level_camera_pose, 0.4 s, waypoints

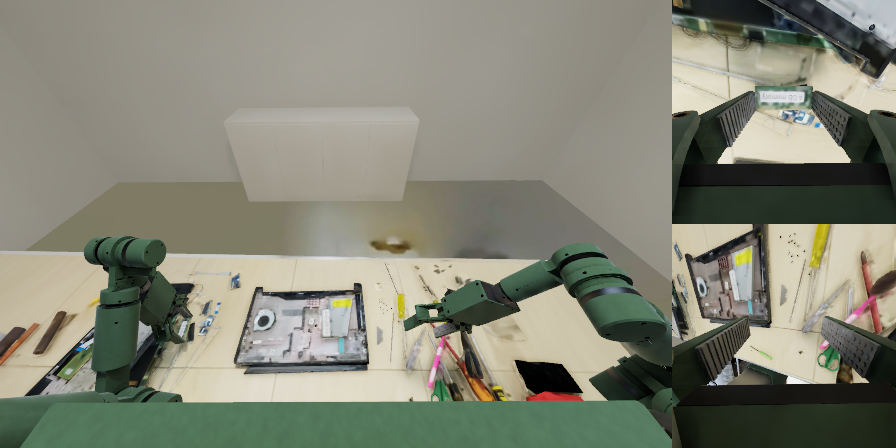R 201 573 248, -45 89 9, 89 45 0, 84. L -459 673 300, 0 100 0, -17 0 99, 67. Base. Camera 724, -1 66 75, 100 1 0
R550643312455589509589545500084 L385668325500600500483500599067 B500500500

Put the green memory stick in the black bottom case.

R550643312455589509589545500085 L422669329499600500488500599062
